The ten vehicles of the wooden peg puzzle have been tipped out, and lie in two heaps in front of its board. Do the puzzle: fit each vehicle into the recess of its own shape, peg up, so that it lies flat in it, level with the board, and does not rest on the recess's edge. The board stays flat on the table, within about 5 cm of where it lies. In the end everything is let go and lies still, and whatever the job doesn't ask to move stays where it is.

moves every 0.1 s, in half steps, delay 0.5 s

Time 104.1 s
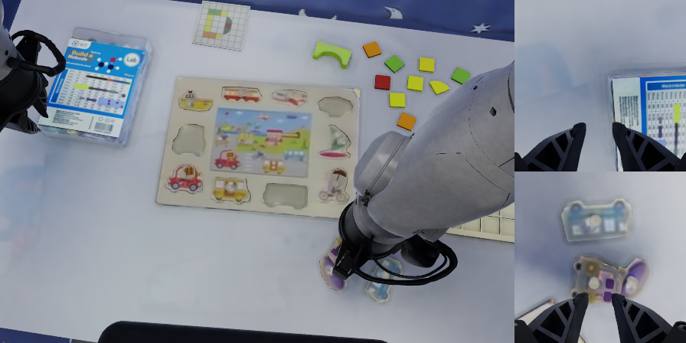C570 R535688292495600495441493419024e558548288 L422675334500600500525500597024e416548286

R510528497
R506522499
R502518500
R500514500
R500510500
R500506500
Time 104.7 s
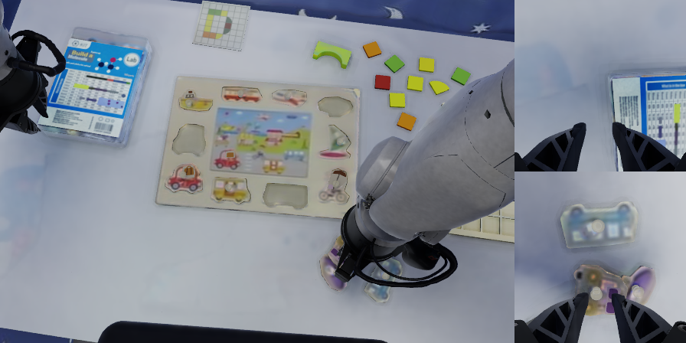C570 R536692291495600495441493420024e559551290 L422675334500600500525500597024e416548286

R502506500
R502504500500500500477
R502502502500500500477
R500502502500500500489
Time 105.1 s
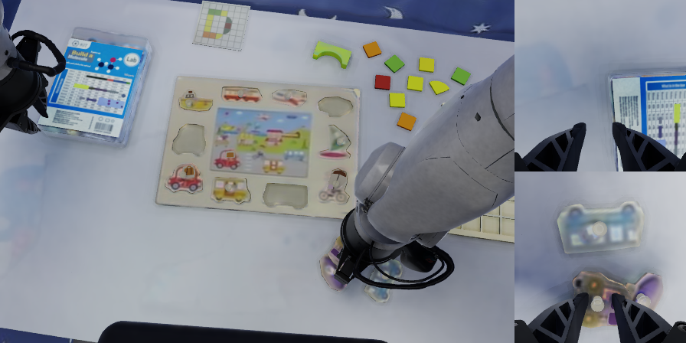C570 R536695291495600494441493420024e558554292 L422675334500600500525500597024e416548286

R500500502500500500491
R500500500500500500491
R500500500500500500491
R500492500
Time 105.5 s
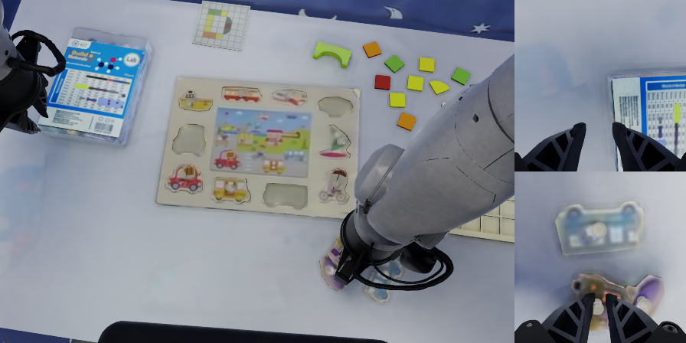C570 R536696291495600494441493420011e558555292 L422675334500600500525500597024e416548286

R500484500
R500476500
R500472498
R498468498
R498468498
R498468500
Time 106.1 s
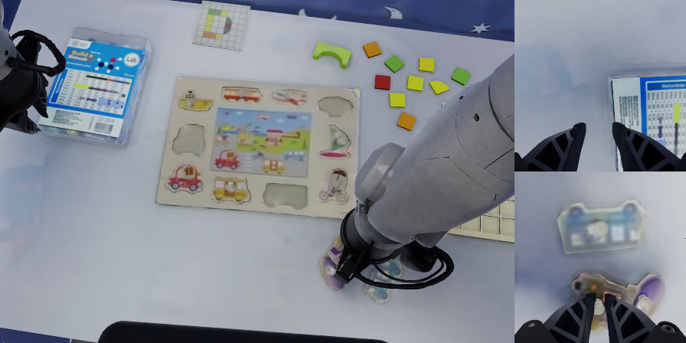C570 R536695291495600495441493419010e558554292 L422675334500600500525500597024e416548286

R498472498
R498484498
R498494498
hold
